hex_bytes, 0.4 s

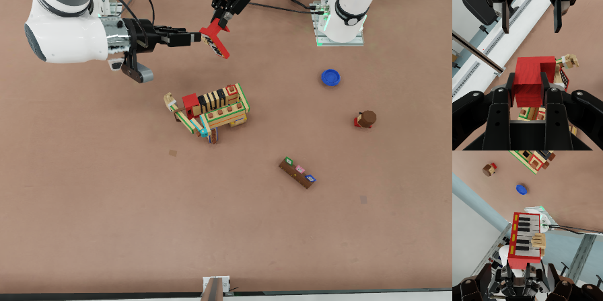R -79 637 528, 80 44 41, -60 51 62, 71. L -9 648 577, -45 41 -79, -58 53 61, 32. Camera 1050, 1 95 32, 100 -2 0

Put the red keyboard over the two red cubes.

80D80885B7DF7EA82533B7FF801804800800800FEA
